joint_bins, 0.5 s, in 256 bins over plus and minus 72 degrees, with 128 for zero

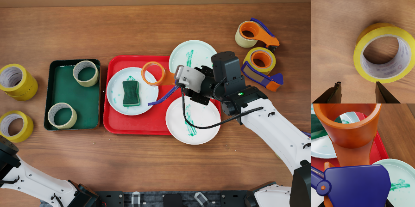R joints 22 88 52 -11 -21 -47, 354 -45 152, 47 57 -67, 88 -34 34, 39. L joints 52 120 103 -73 0 37, 239 570 120, -1 -1 -100, 28 -96 0, 35. Camera 27 36 890, 33 1 -94, 0 -100 -2

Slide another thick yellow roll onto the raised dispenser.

128 128 128 128 128 128 0 129 129 114 144 128 129 99
